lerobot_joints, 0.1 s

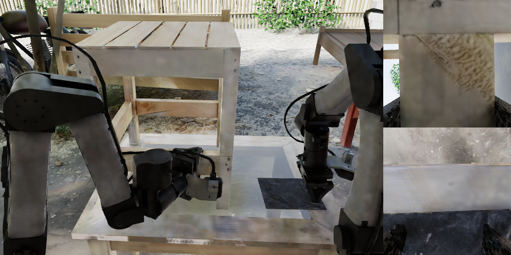R joints -1 101 56 -45 7 94, 284 -335 15, -1 -12 -99, -100 9 0, 70. L joints -68 105 24 77 -39 89, 246 -14 137, 87 -49 -5, -4 3 -100, 60. Camera -367 -1 540, 89 0 -45, 0 -100 0
{"right_j1.pos": -1.2, "right_j2.pos": 100.7, "right_j3.pos": 56.3, "right_j4.pos": -45.5, "right_j5.pos": 6.8, "right_j6.pos": 93.6, "right_grip.pos": 75, "left_j1.pos": -68.1, "left_j2.pos": 104.6, "left_j3.pos": 24.2, "left_j4.pos": 77.3, "left_j5.pos": -39.0, "left_j6.pos": 89.0, "left_grip.pos": 64}

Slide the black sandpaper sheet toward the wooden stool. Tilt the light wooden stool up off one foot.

{"right_j1.pos": 2.7, "right_j2.pos": 97.5, "right_j3.pos": 50.0, "right_j4.pos": -43.5, "right_j5.pos": 5.6, "right_j6.pos": 96.9, "right_grip.pos": 75, "left_j1.pos": -68.1, "left_j2.pos": 104.6, "left_j3.pos": 24.2, "left_j4.pos": 77.3, "left_j5.pos": -39.0, "left_j6.pos": 89.0, "left_grip.pos": 21}
